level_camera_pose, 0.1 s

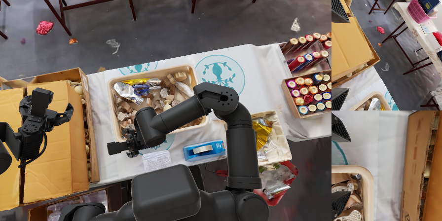R -189 998 119, -43 90 7, -20 -18 96, 88. L -409 713 240, -18 67 72, 91 40 -15, 107. Camera 1119, 0 96 27, 100 0 0
R453749280457590507480482596088 L398678310482567572591540485107

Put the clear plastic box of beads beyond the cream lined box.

R453749281457590507480483596108 L398678310482567572591540485108
